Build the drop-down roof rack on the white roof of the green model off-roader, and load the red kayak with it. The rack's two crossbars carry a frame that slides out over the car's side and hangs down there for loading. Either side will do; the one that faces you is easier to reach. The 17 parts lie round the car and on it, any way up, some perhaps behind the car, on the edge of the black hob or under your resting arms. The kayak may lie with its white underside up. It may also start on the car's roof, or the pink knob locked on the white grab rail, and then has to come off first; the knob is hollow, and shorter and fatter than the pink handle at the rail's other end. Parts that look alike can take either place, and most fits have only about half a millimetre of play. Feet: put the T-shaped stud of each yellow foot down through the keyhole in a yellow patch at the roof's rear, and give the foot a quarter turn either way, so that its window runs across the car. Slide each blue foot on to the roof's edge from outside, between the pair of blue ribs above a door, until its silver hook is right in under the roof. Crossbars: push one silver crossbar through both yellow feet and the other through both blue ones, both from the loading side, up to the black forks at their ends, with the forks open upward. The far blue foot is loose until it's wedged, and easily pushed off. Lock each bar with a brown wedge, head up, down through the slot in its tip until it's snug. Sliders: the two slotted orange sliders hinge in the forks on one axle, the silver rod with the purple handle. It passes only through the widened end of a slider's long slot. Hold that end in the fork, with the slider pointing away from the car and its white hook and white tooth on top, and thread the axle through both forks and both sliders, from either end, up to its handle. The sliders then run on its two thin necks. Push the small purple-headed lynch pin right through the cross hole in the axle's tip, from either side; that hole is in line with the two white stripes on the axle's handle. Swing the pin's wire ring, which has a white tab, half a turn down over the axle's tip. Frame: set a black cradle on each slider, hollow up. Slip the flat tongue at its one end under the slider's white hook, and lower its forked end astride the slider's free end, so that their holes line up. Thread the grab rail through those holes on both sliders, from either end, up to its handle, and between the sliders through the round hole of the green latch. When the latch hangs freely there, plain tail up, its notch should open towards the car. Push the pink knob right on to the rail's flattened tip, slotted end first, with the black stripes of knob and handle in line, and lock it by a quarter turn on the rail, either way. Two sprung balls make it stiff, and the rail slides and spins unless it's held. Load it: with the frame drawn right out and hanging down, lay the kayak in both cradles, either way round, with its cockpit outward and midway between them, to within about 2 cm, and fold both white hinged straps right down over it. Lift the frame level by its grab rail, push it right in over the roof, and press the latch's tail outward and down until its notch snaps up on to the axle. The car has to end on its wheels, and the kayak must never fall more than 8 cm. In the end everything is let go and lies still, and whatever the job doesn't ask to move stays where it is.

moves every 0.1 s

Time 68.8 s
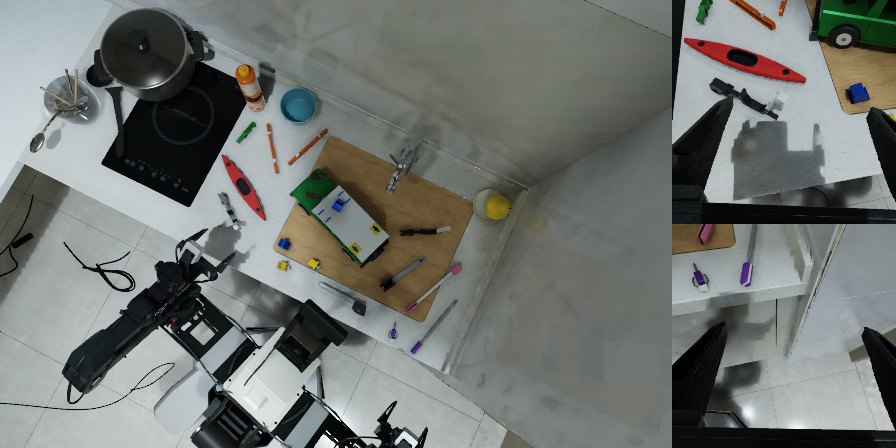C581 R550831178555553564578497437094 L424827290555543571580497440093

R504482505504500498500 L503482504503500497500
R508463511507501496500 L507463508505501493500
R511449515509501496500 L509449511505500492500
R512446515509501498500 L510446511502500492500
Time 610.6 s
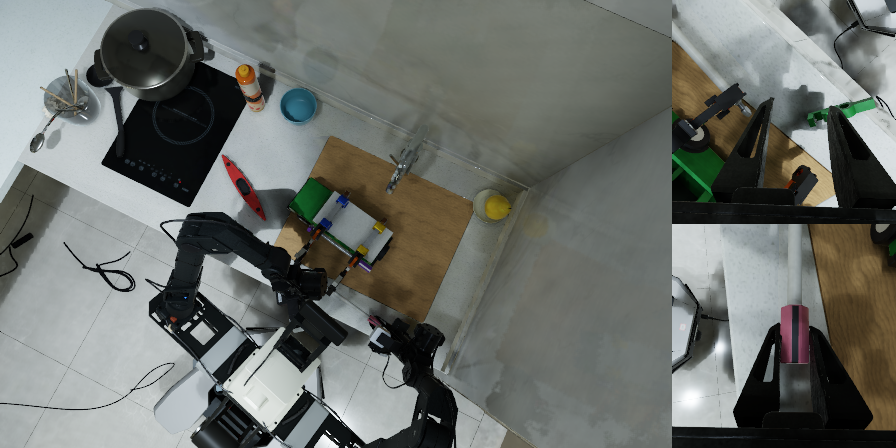C581 R529853237445562556557480579018 L482840251523595478404519479036

L490508501497484509500
L490508501498484509500
L490508501498485509500
L490508501498485509500
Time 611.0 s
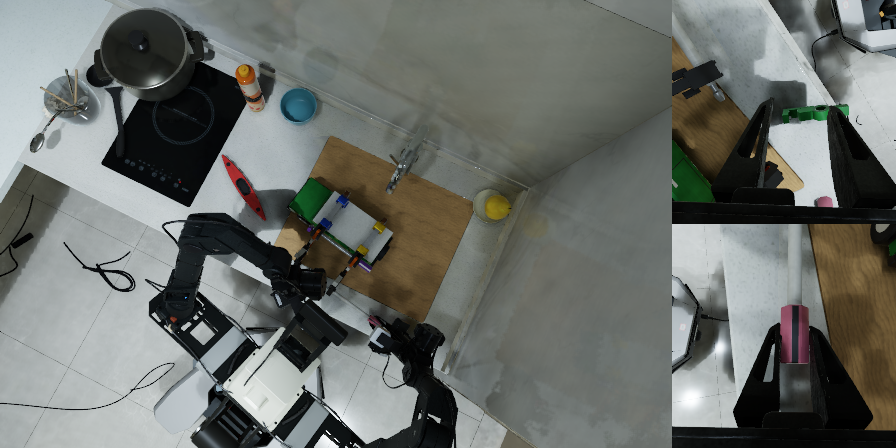C581 R529853237445562556557480579018 L479843252517596479412506453036

L490508501498484510500
L490508501498484510500
L490507501499484509500
L491506501499483508500
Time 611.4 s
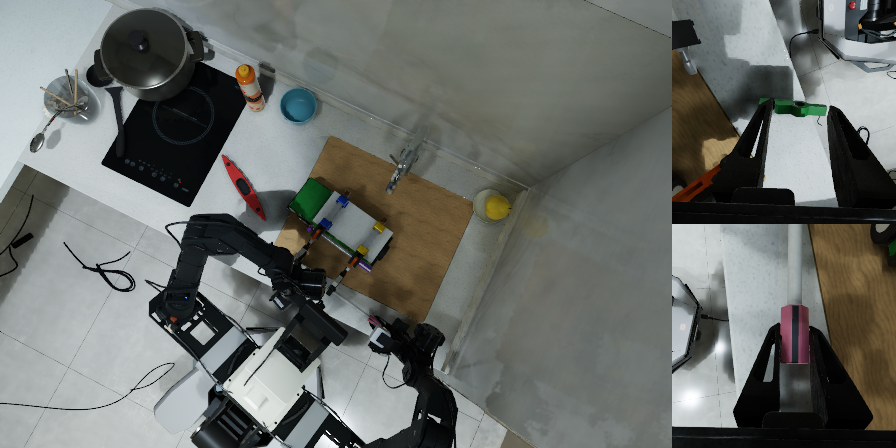C581 R529853237445562556557480579018 L476845253511597480427494432036

L490507501499484509500
L490507502499484509500
L490507501499484509500
L490506501500484509500
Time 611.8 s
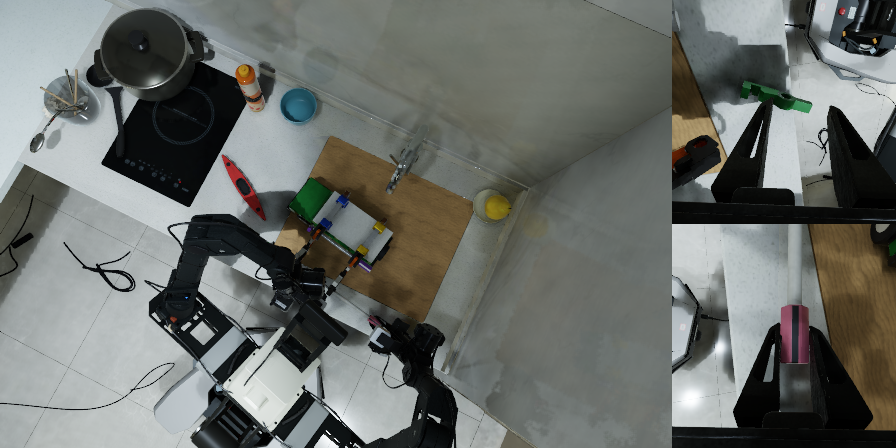C581 R529853237445562556557480579018 L473847254505598480447486416036

L489506501500484509500
L490506501501483509500
L491506502501483509500
L491506501501484508500
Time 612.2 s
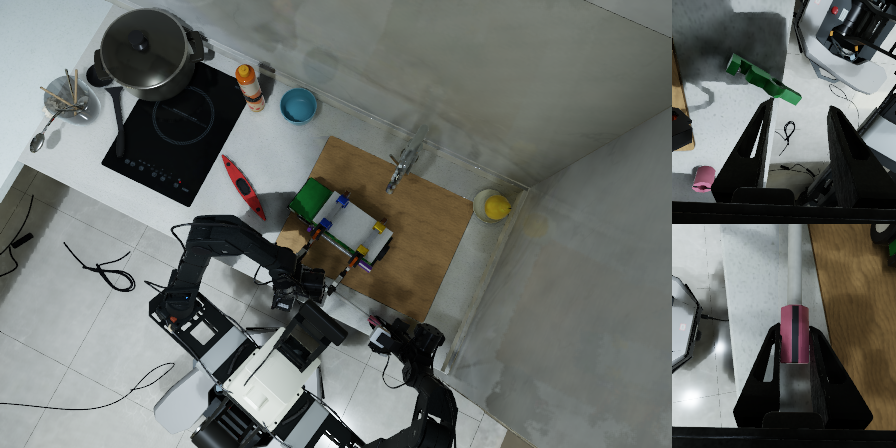C581 R529853237445562556557480579018 L470849254499598481472482406036

L492506501502483508500
L493505501502483507500
L494505501503484507500
L494505501503484507500
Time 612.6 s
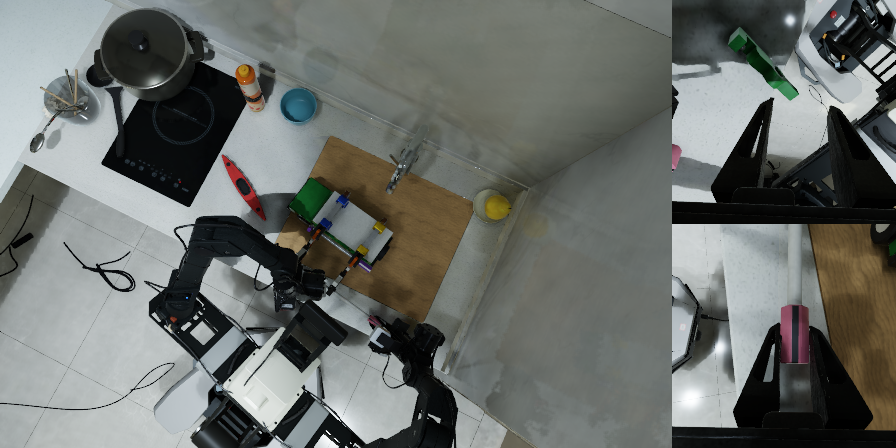C581 R529853237445562556557480579018 L468850255495598483499483401036

L495505500502484507500
L495505500503483506500
L496505501503483506500
L495504500503483506500
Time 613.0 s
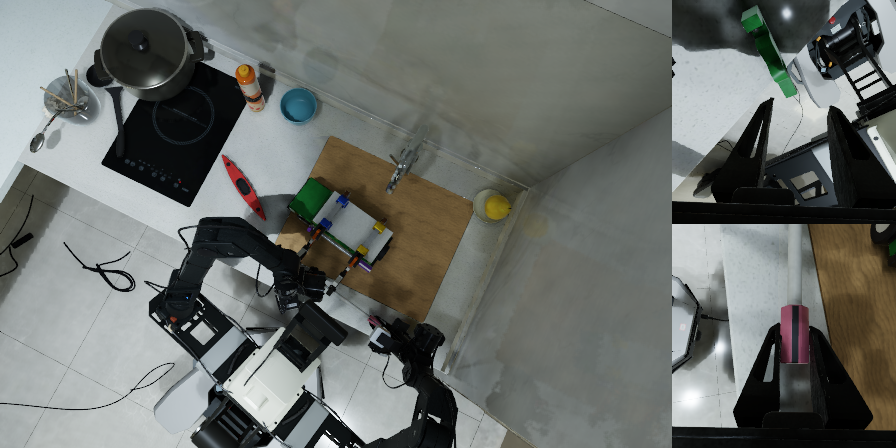C581 R529853237445562556557480579018 L467852255491598485526487404036

L494505501504483506500
L495505501504484506500
L495504500503483506500
L494504500504483506500
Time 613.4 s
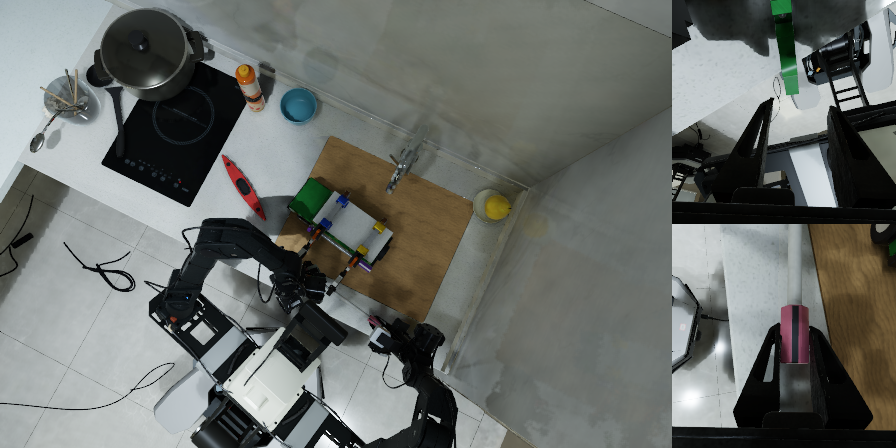C581 R529853237445562556557480579018 L466853255488598487548494412036

L495504501504483506500
L496503500502491504500
L498502500
hold
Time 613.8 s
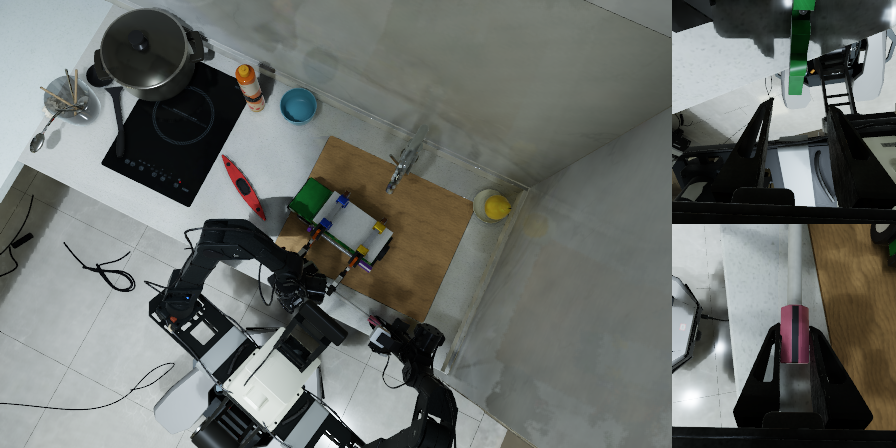C581 R529853237445562556557480579018 L465854255486598488560499420036

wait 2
L497508498500500500493
L496515496500500500493
L495517496
L496514497
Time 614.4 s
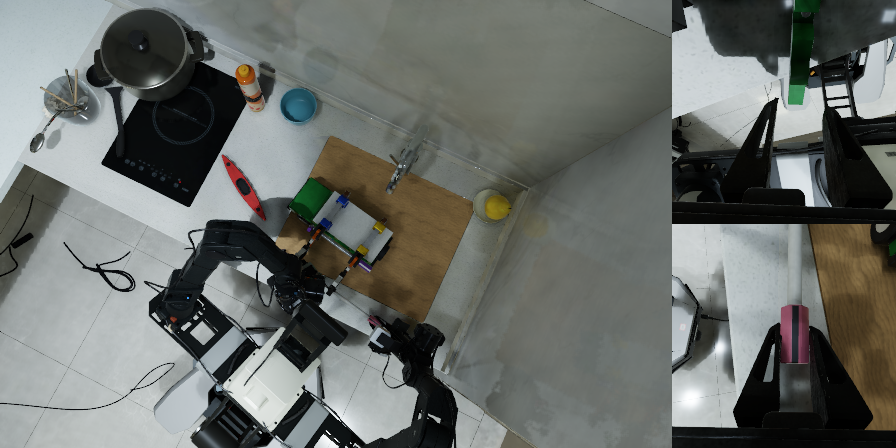C581 R529853237445562556557480579018 L464859255486598488561499421029

L497511498
L498509498
L498509498
L498507498
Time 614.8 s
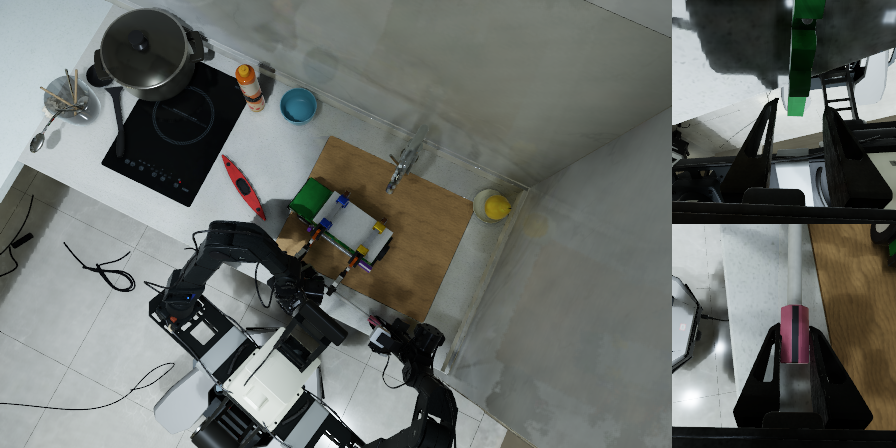C581 R529853237445562556557480579018 L463862254486598488561499421029

L497506499
L498507499
L498506499
L499504498500501501470
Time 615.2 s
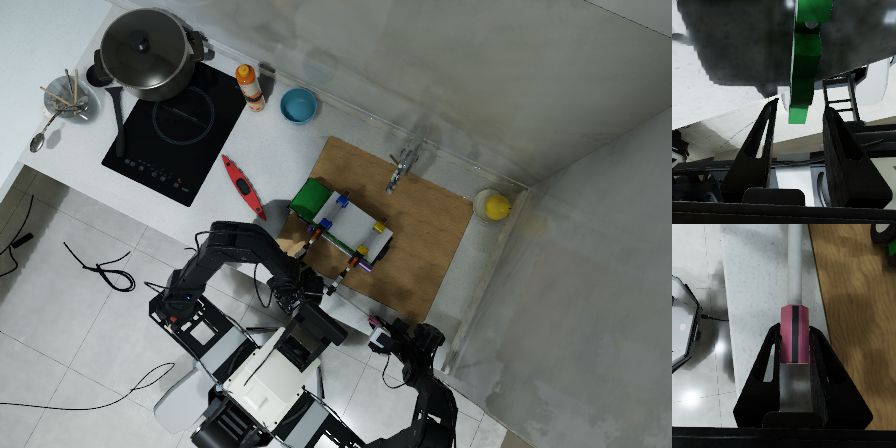C581 R529853237445562556557480579018 L463864254485598488561500421022

L499502499500501501470
L499501499499501500486
L499501499499500500489
L500501499500500500489
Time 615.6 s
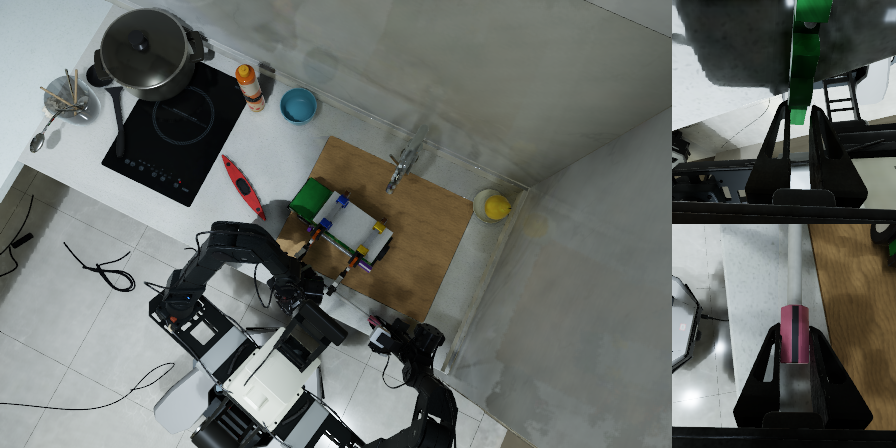C581 R529853237445562556557480579018 L463864254485598488560499420011

L500501500500500500489
L499501499
L500501499
L500500500
hold
L500490500
L500479501
L506467504503498497490
L513460507505496493490
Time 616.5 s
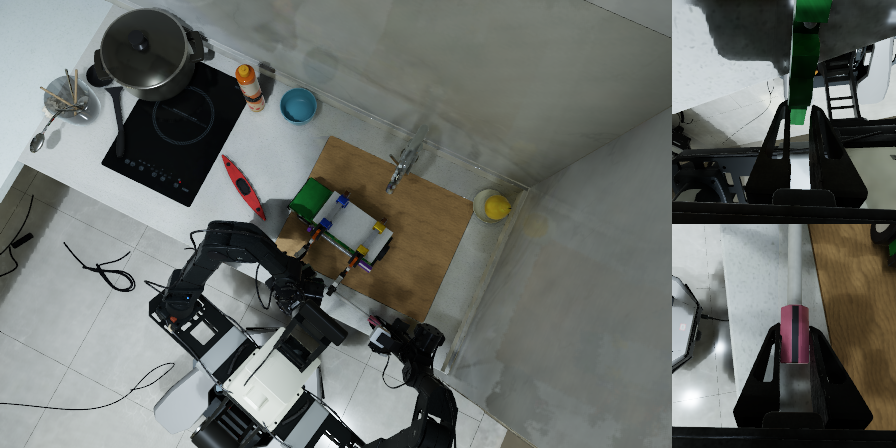C581 R529853237445562556557480579018 L462859254484598490561502421011

L519473509508494489490
L522488512510492487490
L521498511511492488490
L520502511511492489490
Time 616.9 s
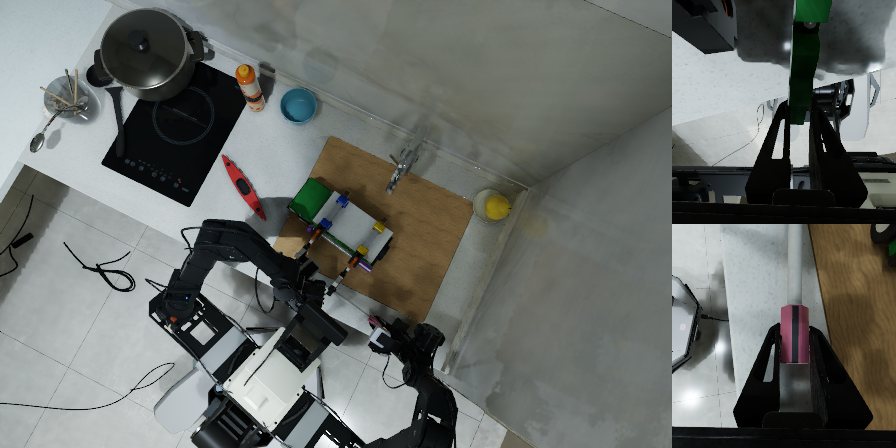C581 R529853237445562556557480579018 L470853258499600503569503428011

L520503510511492489490
L518503510511492489490
L511502505506496493490
L509501504505496495490
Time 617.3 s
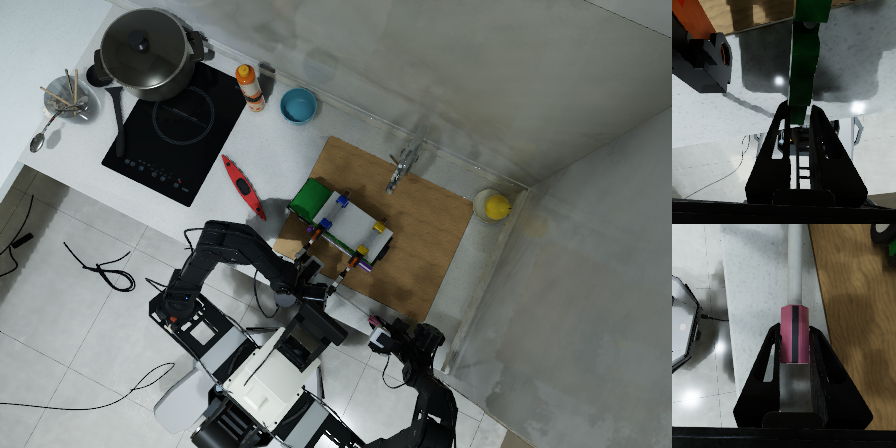C581 R529853237445562556557480579018 L477855262512598517576502435011

L511500506506495494490
L511501505506496494490
L508501504505497496490
L505500502502498497490
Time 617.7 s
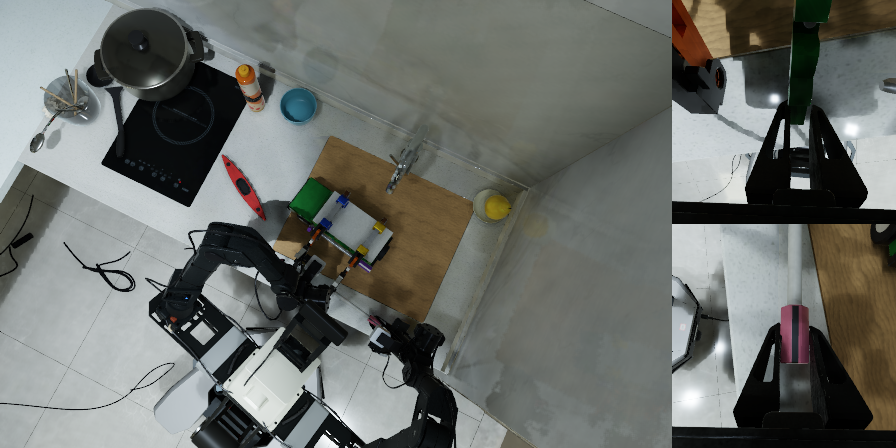C581 R529853237445562556557480579018 L481856264517595526580501440011

L505498499
L506497499501499499490
L508497498502499499490
L509498497
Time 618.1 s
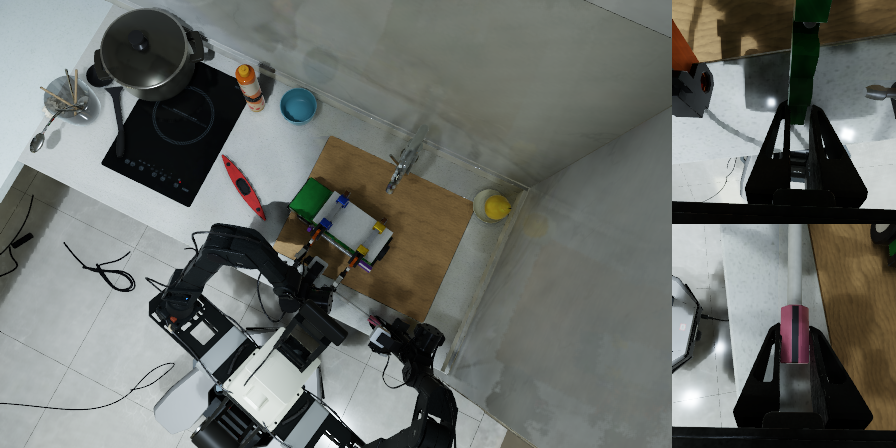C581 R529853237445562556557480579018 L483856263519594527581501441011

L505499498
L502498500
L501497501
L501497501
L501497501
L501497501
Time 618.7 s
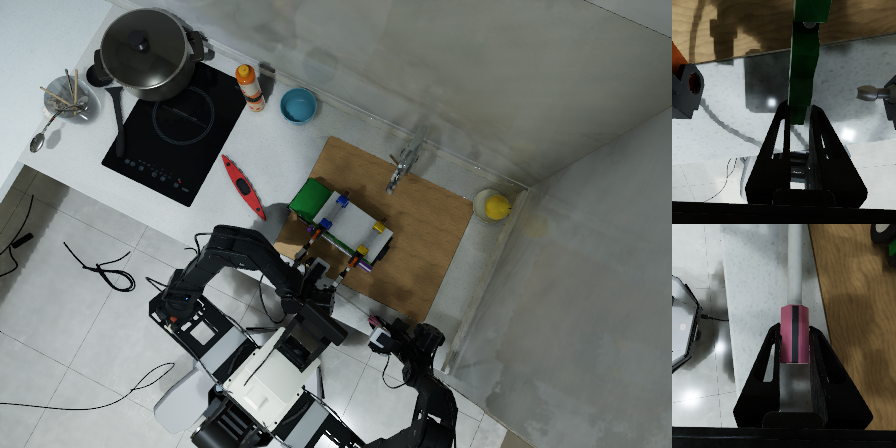C581 R529853237445562556557480579018 L484856263519594527581501441011

L501497501
L500498500
hold
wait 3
R497500503 L500499500501498499490
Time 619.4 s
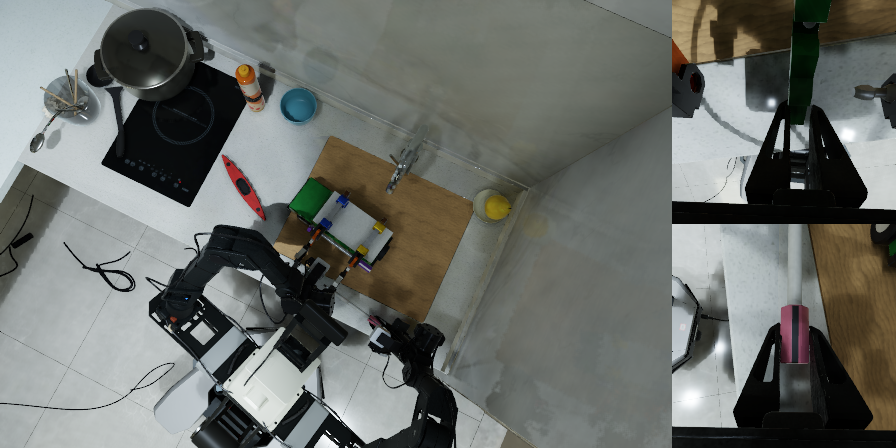C581 R528854237445562556557480579018 L484856263519594528581501442011

R494500505 L499499498501497499490
R495500503 L499500498
R495500503
R495500504
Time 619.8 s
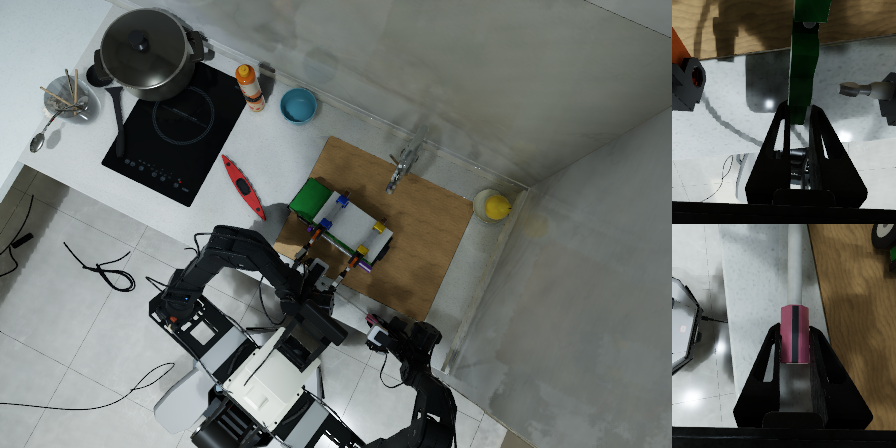C581 R527853239445562556557480579018 L484855263519594528582500443011

R494500504
R494500504
R494500504
R495500503
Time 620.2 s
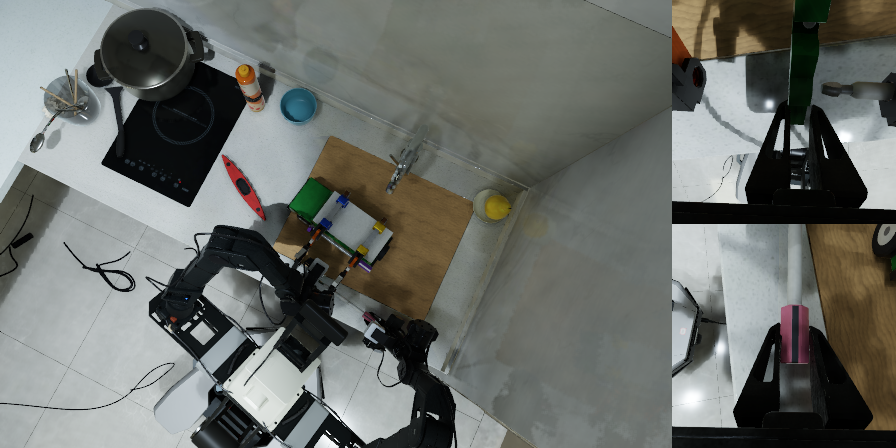C581 R525853240445562555557480579018 L484855263519594529582500443011

R497500502
hold
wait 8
R498500502
R495500503
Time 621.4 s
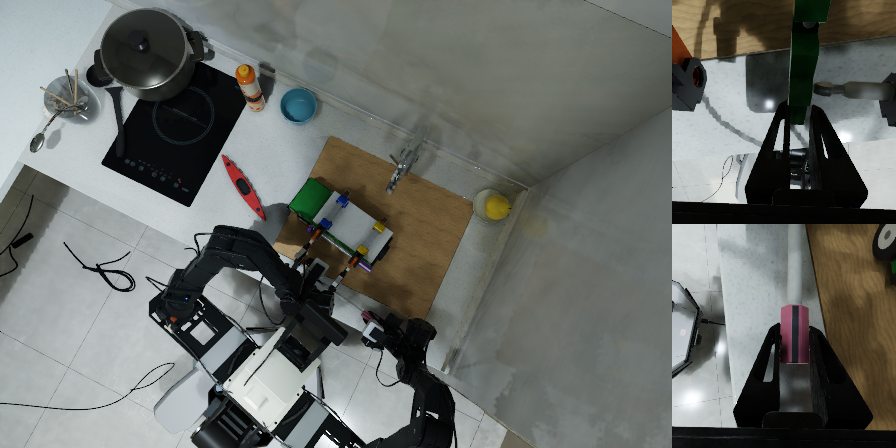C581 R524853240445562555557480580018 L484855263519594529582500443012

R494500504
R494500504
R494500504
R494500503
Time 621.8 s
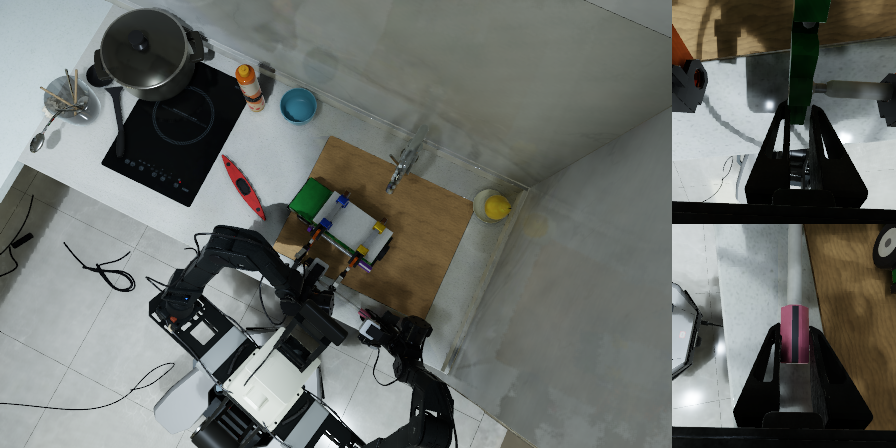C581 R522853242445563555557480579018 L484855263519594529583501444012

R493500504
R493500504
R495501502
R497501500
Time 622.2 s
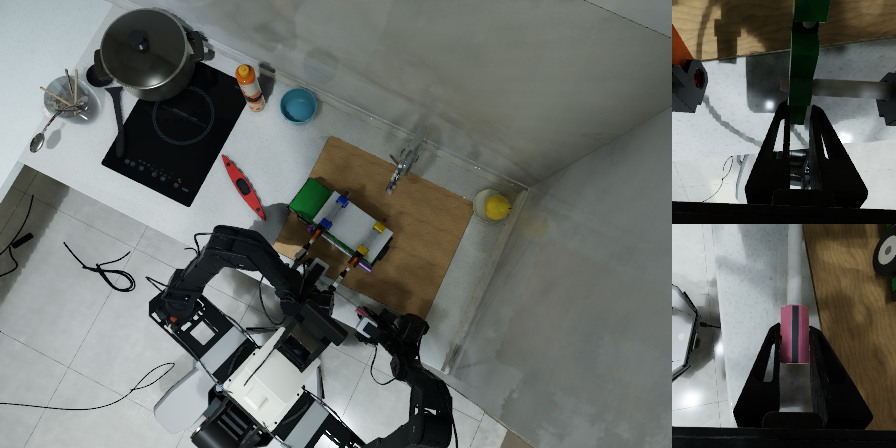C581 R520853243445562556557480579018 L484855263519594529583501444012

hold
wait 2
L500502500499501501490
L500503500
L499503500
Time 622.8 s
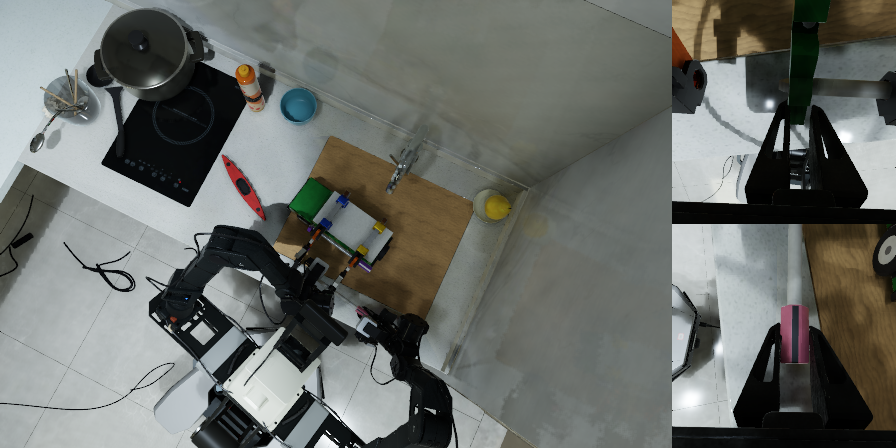C581 R520854244445563556557480579018 L484855263519594528582500443012

L499502500
L499502499
L499502499
L499502499
L499502500
L499502499
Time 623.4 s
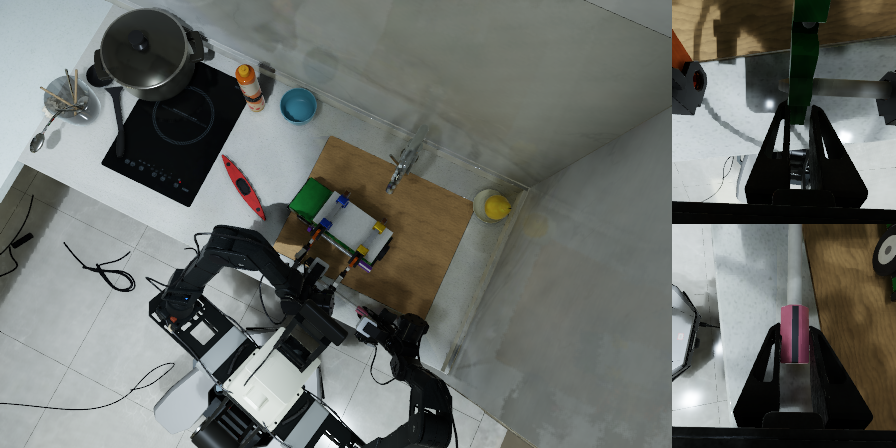C581 R520854244445563556557480579018 L484855263519594528582500443012

L499502499
L499502499
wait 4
R497499502
R494500504
R493500504
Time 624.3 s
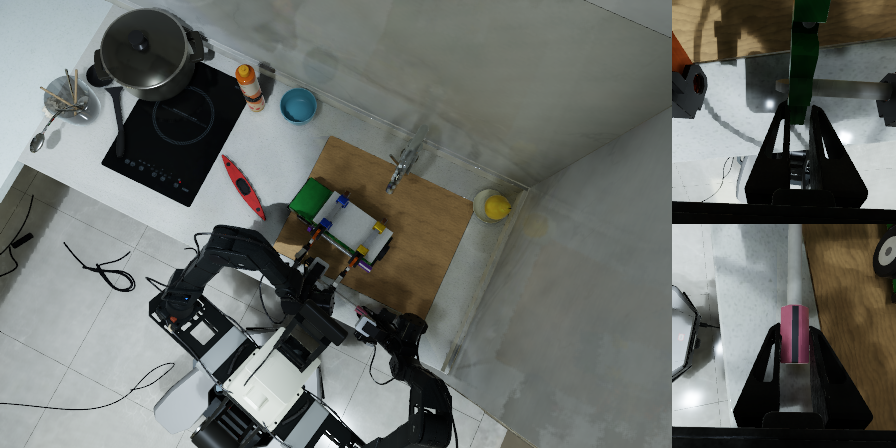C581 R519854244446563556558480579018 L484855263519594529582501443012

R492501504
R491501504 L499501498
R490501505 L500500497
R492501503 L501500496
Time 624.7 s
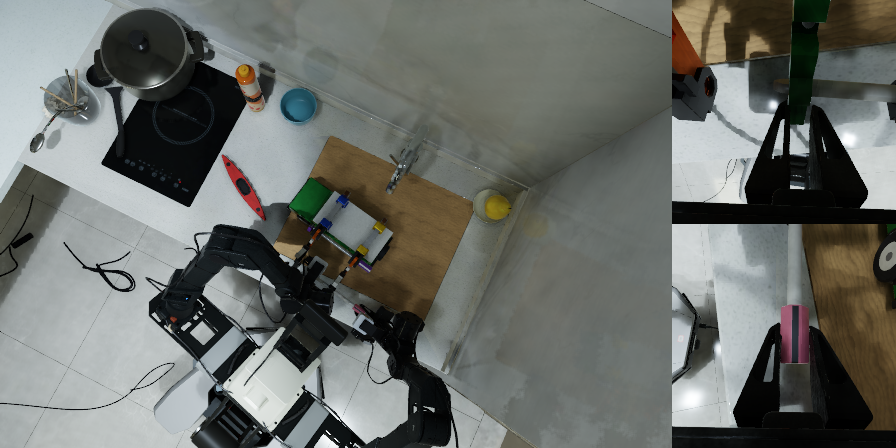C581 R518854245446563556558480579018 L483856264517594530583503444012

R494501502 L503500495
R495501502 L504500495
R495501502 L504500494
R495501501 L504500494
R495501501 L504500494
R495501501 L504500494
R495501501 L504500494
R495501501 L504500494
R495501501 L504500494
R495501501 L504500494
R495501501 L504500494
R495501501 L504500494
R497501500 L504500494
R500501498 L504500494
R500501498 L504500494
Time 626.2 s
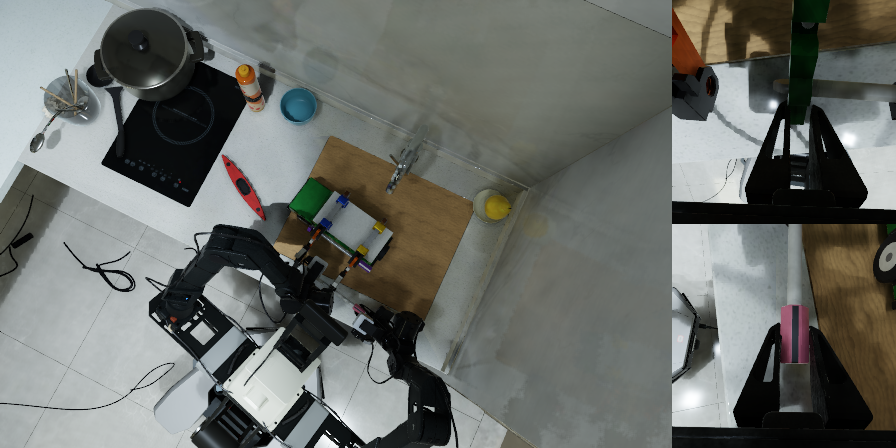C581 R518854245446563556558480579018 L483856264517594530583503444011

R502500497 L503500495
R504500497500500500490 L503500495
R504499498 L503500496
R503499499 L502500497
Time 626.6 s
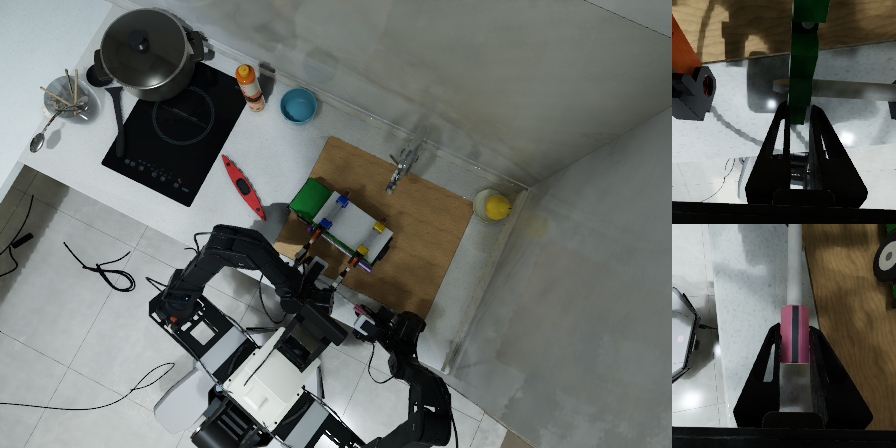C581 R519854245445562556558480579018 L484856264518594529583502444011

R503499500 L502500497
R503499500 L502500497
R503499500 L502500497
R503499500 L502500497
R503499500 L502500497
R502499500 L502500497
R502500500 L502500497
L501500497
L501500497
L501500497
L501500498
L501500498
L501500498
L501500497
L501500498
L501500498
R499500501 L501500498
R498500502 L501501498
R497500503 L500502498
R496500503 L500502497
R495500503 L500502496
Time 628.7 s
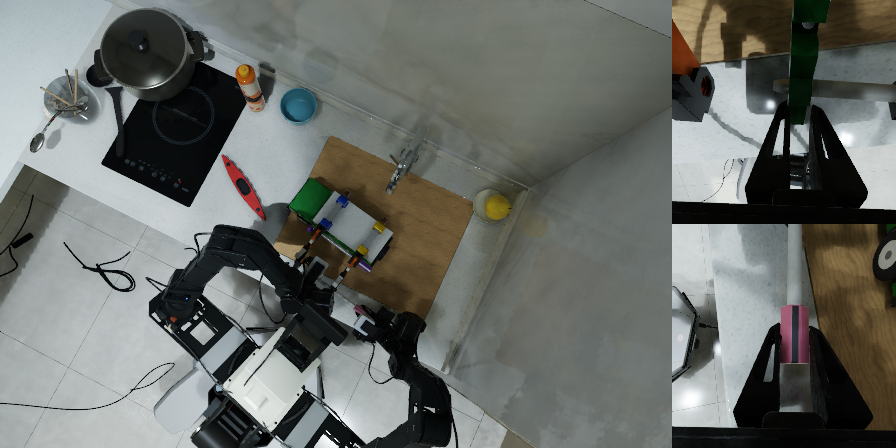C581 R519854245446563556558480579018 L484856264518594529583501444011

R495500503 L500501496
R495501502 L500500495
R495501502 L500499495
R495501502 L500498494
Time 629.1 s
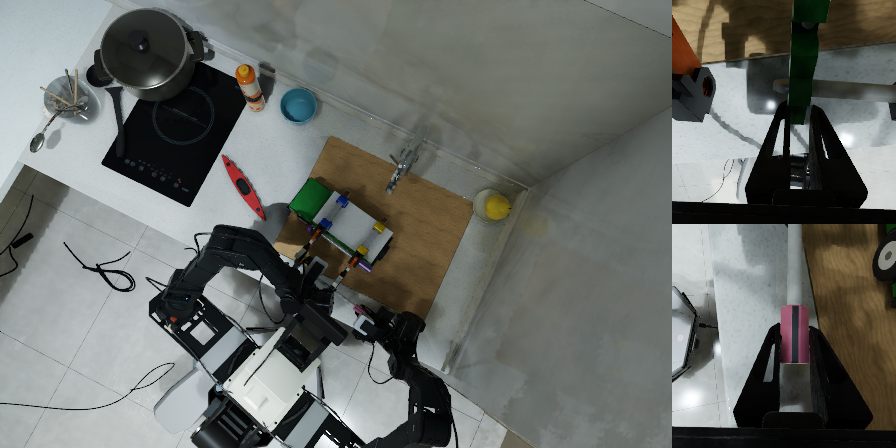C581 R519853245446563556558480579018 L484856264518594530583502444011

R495501502 L501498494
R496501502 L502497495
R496501502 L502496495
R496501502 L503496496
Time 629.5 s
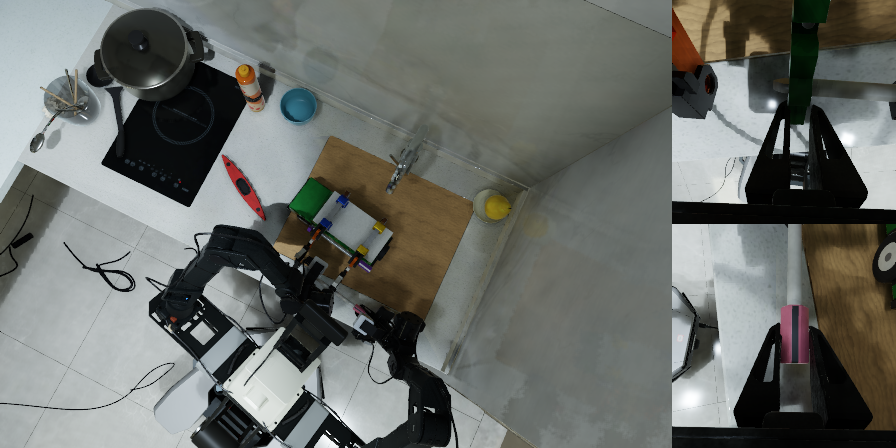C581 R518853245446563556558480579018 L483856264517594530583502444011

R496501502 L503497497
R496501502 L503498497
R496501502 L503499497
R497501502 L503499497
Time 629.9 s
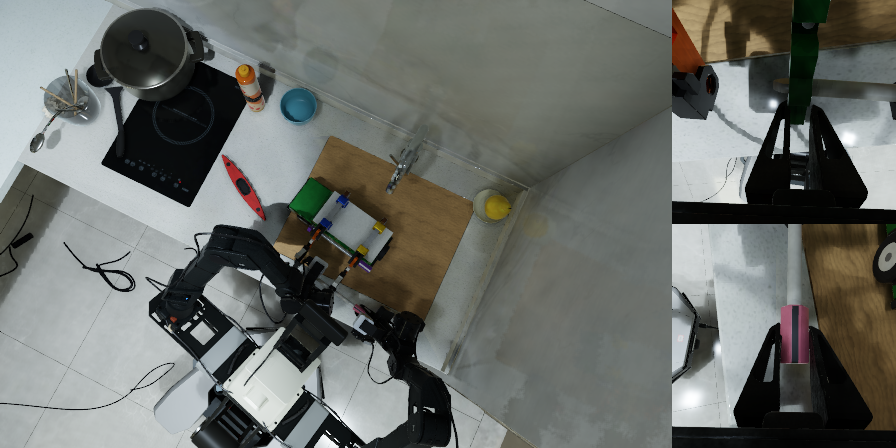C581 R518853245446563556558480579018 L483856264517594530583503444011

R497501502 L503500496
R497501502 L503500496
R497501502 L503500495
R497501501 L503500495
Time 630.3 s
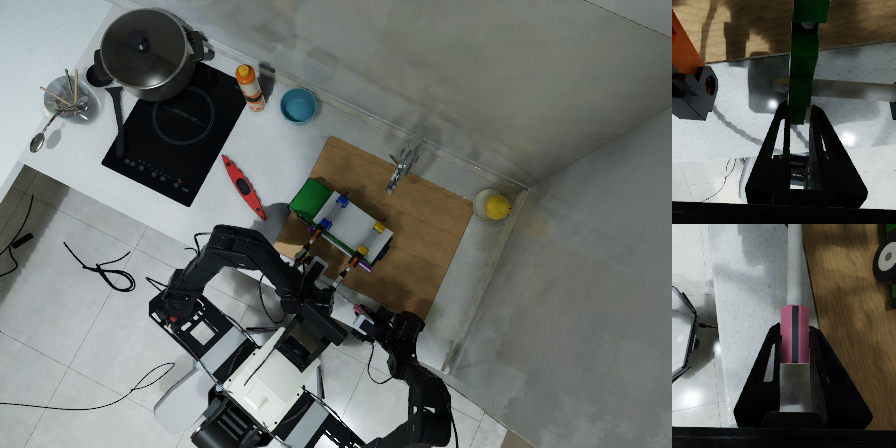C581 R518853245446563556558480579018 L483856264517594530583502444011

R497501502 L503500496
R497501502 L503500496
R497501501 L503500496
R497501501 L502500495
R497501502 L502500495
R497501501 L502500495
R497501501 L502500495
R497501502 L502500495
R497501502 L502500495
R497501501 L502500496
R497501501 L502500495
R497501502 L502500495
R499501499 L502500495
R501501497 L502500495
R501501497 L502500496
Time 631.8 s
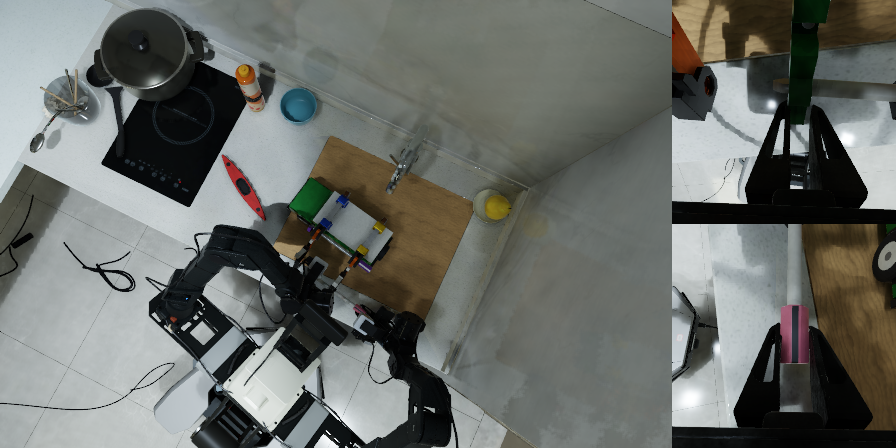C581 R519854245446563556558479579018 L483856264518594529583502444011

R503500498 L502500496
R505500497 L501500497
R504499497 L501500497
R503499498 L500500498
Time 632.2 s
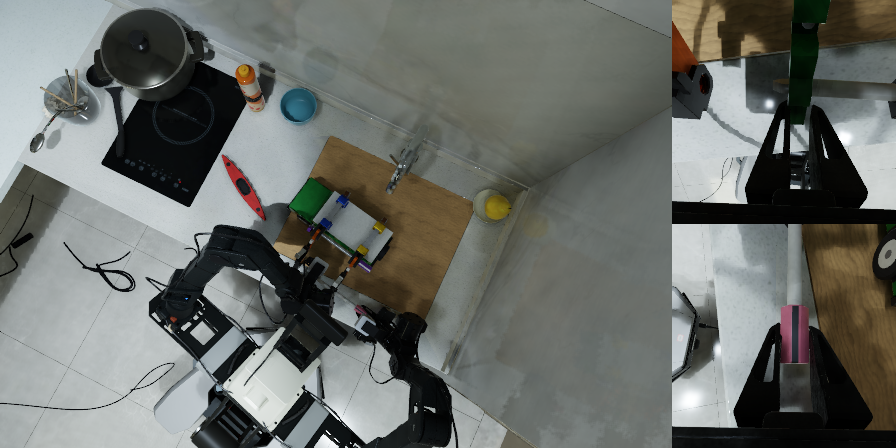C581 R519854244445562556557480579018 L484856263519594528583501444011

R502500499
hold
hold
hold
hold
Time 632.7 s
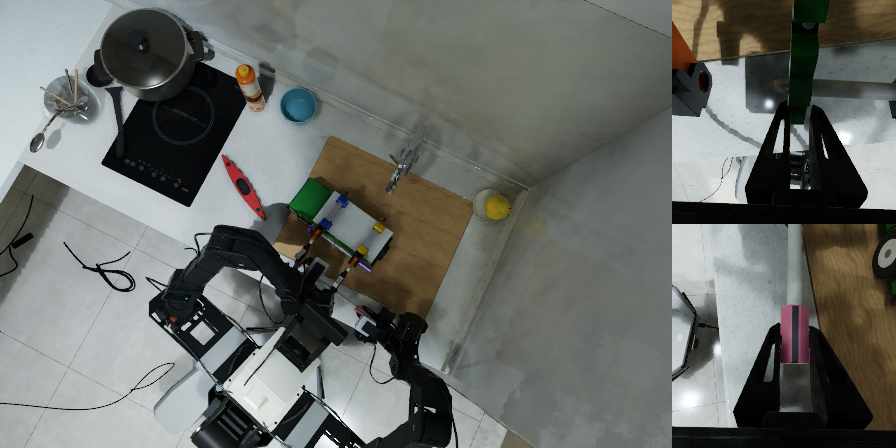C581 R519854244445562556557479579018 L484856263519594528583500444011

hold
hold
L500498499
L500496500
L500496500
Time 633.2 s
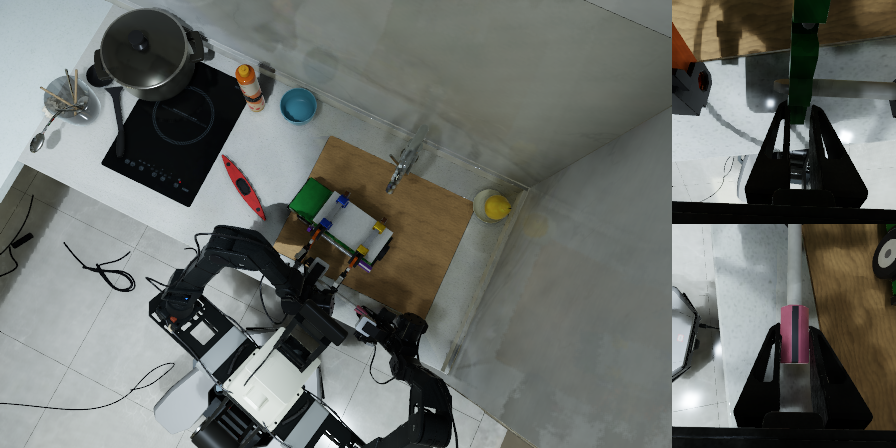C581 R519854244445562556557480579018 L484856263518594528582501443012

L500497500
L501497500
L501497500
L501497500
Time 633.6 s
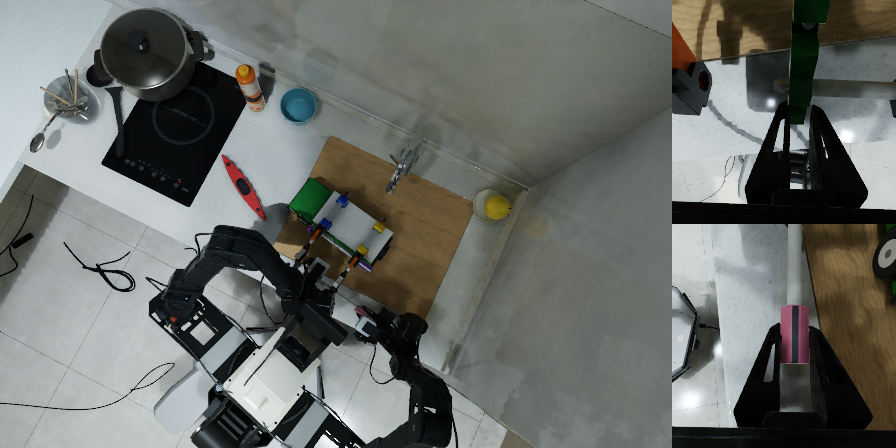C581 R519853244445562556557480579018 L484856263518594528582501443012

L501497500
L501497500
L501497500
L501498500
L501498500
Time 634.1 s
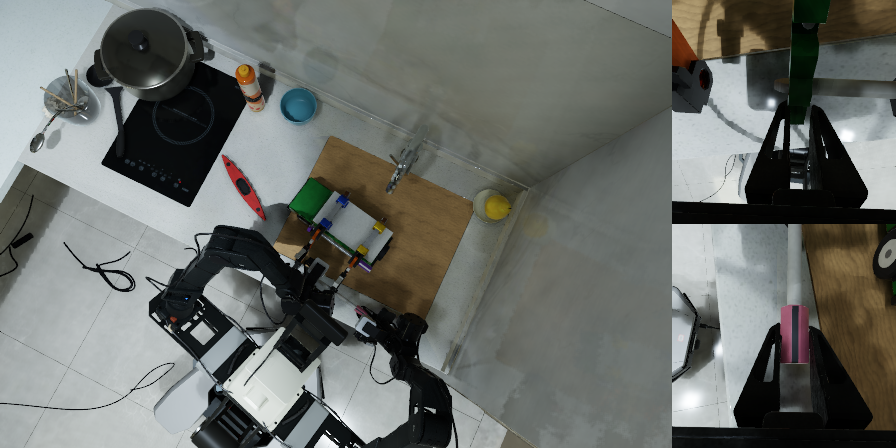C581 R519853244445562556557480579018 L484855263518594528582501443012

L501498501
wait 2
L501500501
L500501501
L500501501
L500501500
R500500501498500501490 L501501500
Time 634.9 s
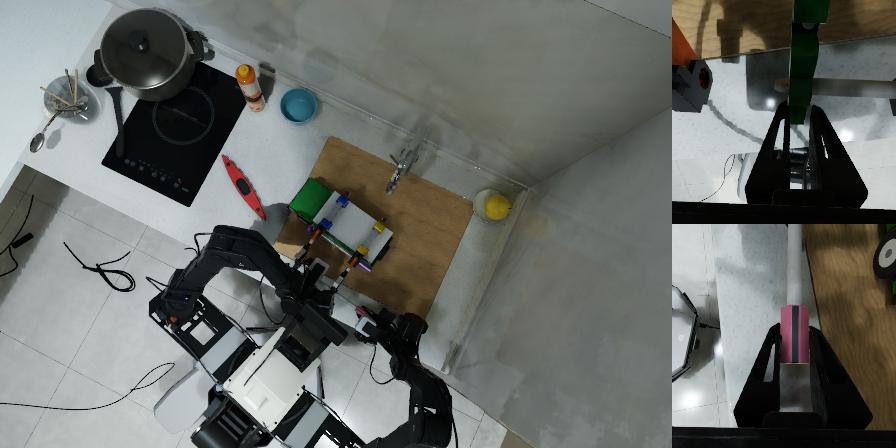C581 R519853244445562555557480579018 L484855263518594528582501443012

R500500501497501502490 L502501499
R500501500495500504490 L502501499
R500500501494500504490 L503501498
R499500501494500505490 L503501498
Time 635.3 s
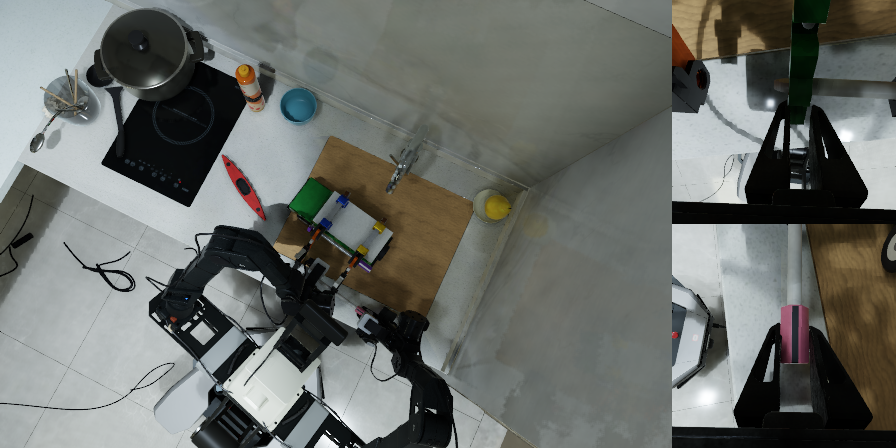C581 R520854244443564552558487580018 L484855263518594528582501443012

R499501501494500505490 L503501497
R499501501495499505490 L503501497
R499501501495499504490 L503501496
R498501501496500503490 L504501496
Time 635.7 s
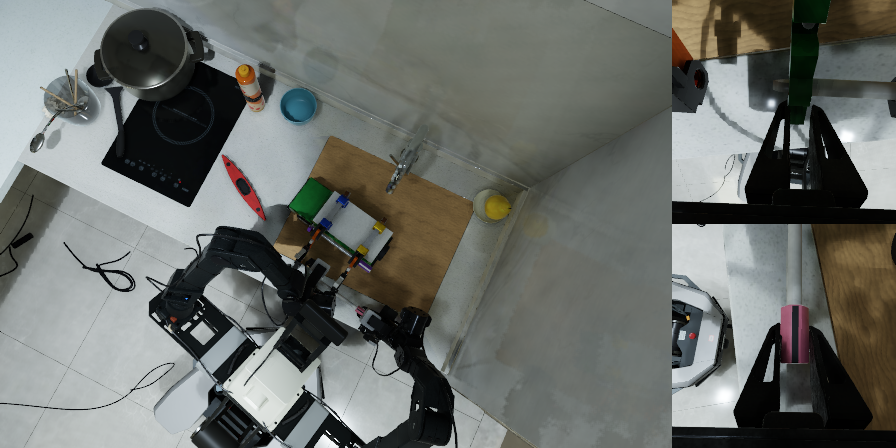C581 R520854243440565547559496581017 L485855262518594529582502443012

R498501501497500503490 L504501496
R498501501 L504501495
L502501497
L501502498
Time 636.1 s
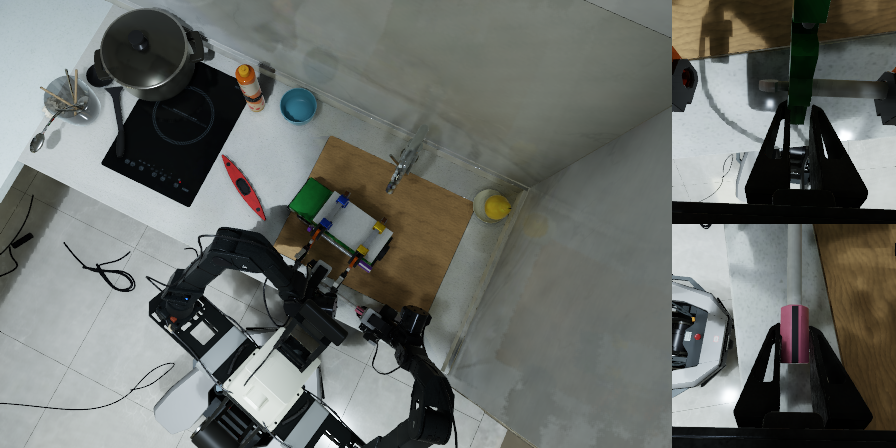C581 R519854243439565545559499581018 L486855261519594528582501443011

hold
hold
hold
hold
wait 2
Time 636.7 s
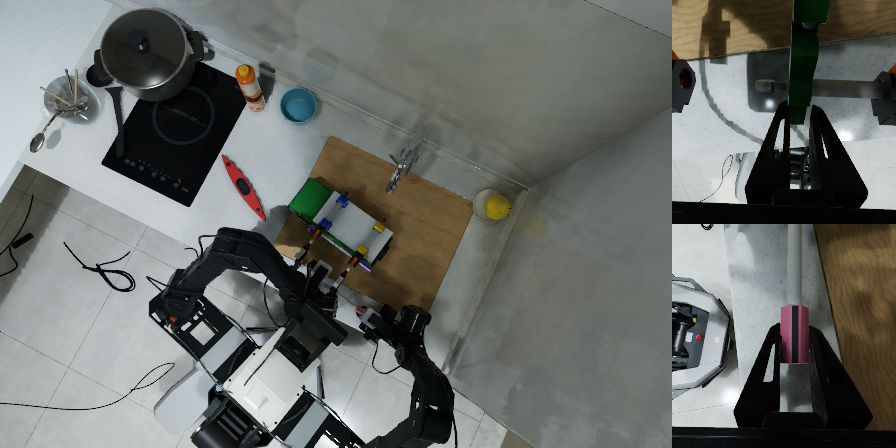C581 R519854244438564545559499581018 L486855261519594528582501443012

hold
hold
hold
R495499503
R491499506 L499501500
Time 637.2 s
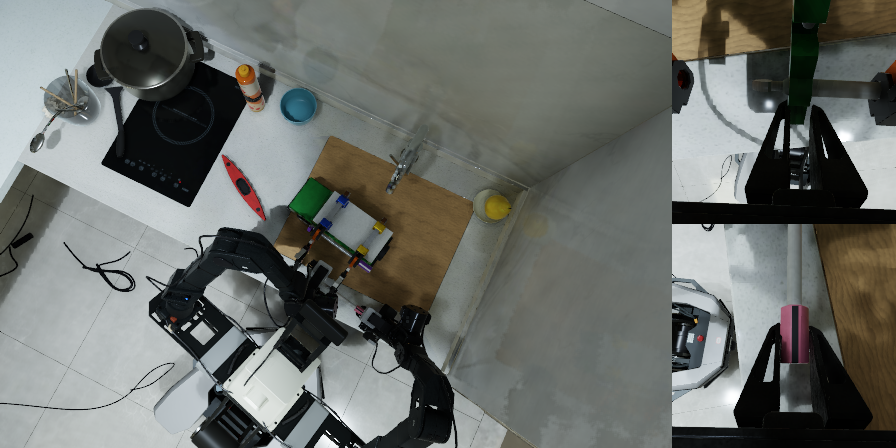C581 R519854244438564545559500581018 L487855261519594529582501443012

R493499506
R493499506501500498490
R491499506 L499501500
R490498507 L499501500
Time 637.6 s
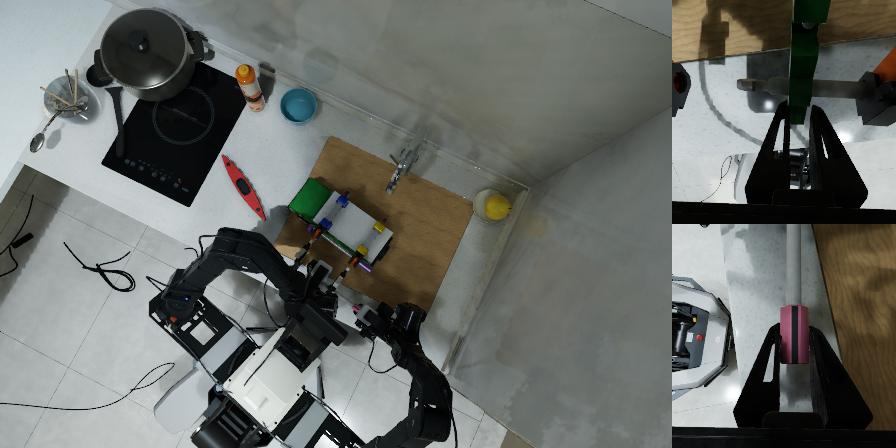C581 R517854245440566545560500580018 L487855261519594529582501443012

R490498507
R489497507501498501490
R488497508 L499502500
R488497508 L499502500
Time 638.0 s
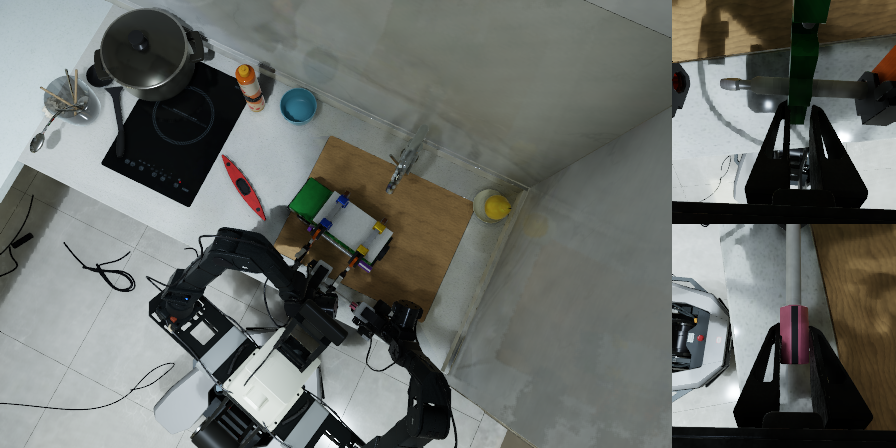C581 R515854246440567544560501580018 L487855261519594529583500444012

R489497507
R491497506
R492497504
R493497504
R493497504
R493497504
R493497504
R493497504
R493497504
R493497504
R493497504
R493497504
R493497504
R493497504
R495498502
R498498500502499500490
